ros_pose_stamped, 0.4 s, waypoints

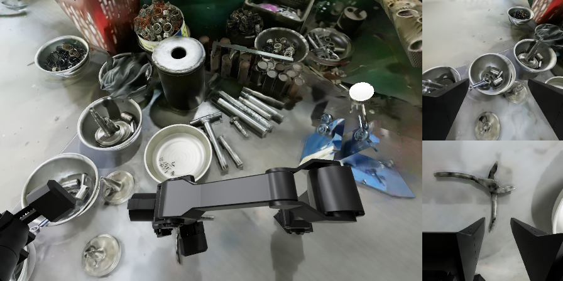R 178 -3 68, -1 -3 -100, 91 -42 0, 37. L 349 240 286, 74 3 -67, 4 -100 0, 86. Camera 90 -4 690, 35 -27 -90, -61 -79 0
right_pose: {position: {x: 0.1776, y: -0.0032, z: 0.0678}, orientation: {x: 0.843, y: 0.537, z: -0.014, w: 0.010}}
right_gripper: {position: 0.0367}
left_pose: {position: {x: 0.3486, y: 0.2398, z: 0.2863}, orientation: {x: -0.914, y: -0.020, z: -0.406, w: 0.007}}
left_gripper: {position: 0.0859}

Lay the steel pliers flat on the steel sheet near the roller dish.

right_pose: {position: {x: 0.1772, y: -0.0305, z: 0.1136}, orientation: {x: 0.844, y: 0.537, z: -0.017, w: 0.013}}
right_gripper: {position: 0.0361}
left_pose: {position: {x: 0.3485, y: 0.2400, z: 0.2861}, orientation: {x: -0.914, y: -0.021, z: -0.405, w: 0.007}}
